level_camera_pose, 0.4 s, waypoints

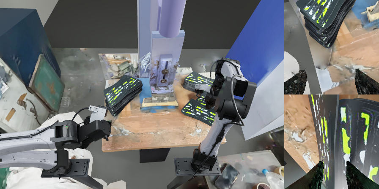R 359 771 466, -10 96 -27, 49 28 82, 31. L -170 704 342, 19 66 73, 97 1 -26, 62. Camera 853, 0 82 57, 100 0 0
R590693366490596473549528582031 L457676335519566573597501474062

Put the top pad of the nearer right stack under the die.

R586692366485595473548531582030 L457676335519566573597501474061
